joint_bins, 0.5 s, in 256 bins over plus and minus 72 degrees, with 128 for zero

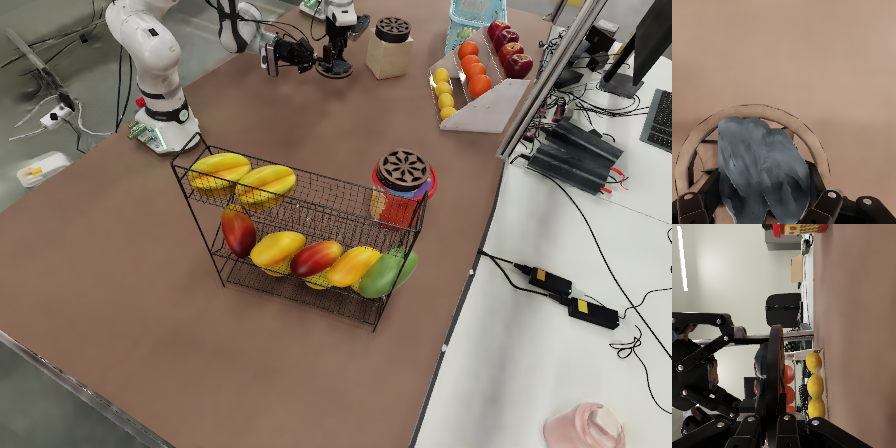R joints 70 35 21 -130 -99 80 -107, 267 -59 142, 100 7 0, 0 0 -100, 10. L joints -40 35 -26 -94 18 124 -74, 330 -67 152, 0 0 -100, 4 -100 0, 75. Camera 855 -1143 871, -23 54 -81, 88 47 6

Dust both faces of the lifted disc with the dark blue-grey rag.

128 128 128 128 128 128 128 0 132 121 127 116 127 133 129 103
